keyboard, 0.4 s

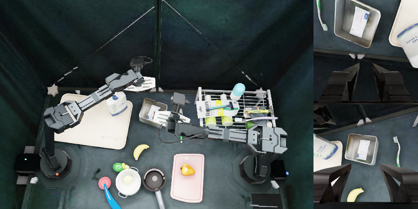R 59 1095 478, -17 79 60, 95 28 -11, 54. L -50 1136 627, 17 96 24, -99 17 0, 26. Camera 1304, 1 90 44, 100 -1 0

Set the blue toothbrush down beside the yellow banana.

R> d102 r30 w7 k11 e17 j3 L> d75 f45 s52 k1 l1 x1
